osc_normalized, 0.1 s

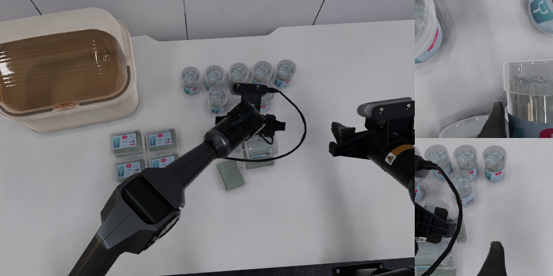R 302 -280 250, 72 9 -69, 8 -100 -5, 65. L 400 -116 54, 32 -20 -93, -23 -96 13, 66. Camera 85 28 845, 34 -3 -94, -9 -100 0

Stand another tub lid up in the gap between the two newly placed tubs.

[0.000, 0.000, 0.000, 0.000, 0.000, 0.000, -0.30, 0.000, 0.000, 0.000, 0.000, 0.000, 0.000, -0.33]
